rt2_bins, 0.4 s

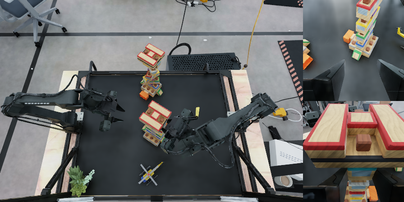R -74 -32 282, 50 72 -47, 82 -57 0, 31. L -3 162 200, -9 -76 -64, -100 10 2, 46. Camera -295 17 1010, 41 0 -91, 0 -100 0

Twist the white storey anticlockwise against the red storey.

0 128 128 128 128 128 128 255 127 112 136 108 136 108 108
